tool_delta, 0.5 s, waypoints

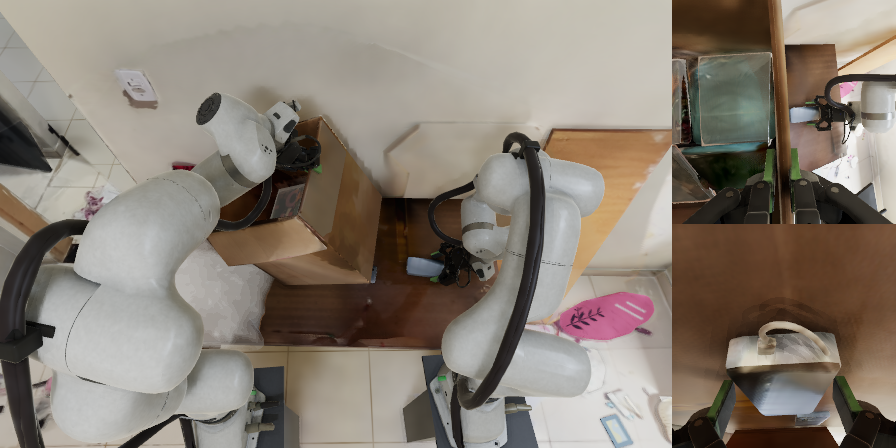R 310 1293 560, -57 82 8, -14 0 -99, 87. L -71 808 625, 50 83 23, 86 -48 -14, 15. Camera 1304, -2 87 50, 100 2 0

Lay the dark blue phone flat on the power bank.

R448512489499500500501 L503485491501503500486
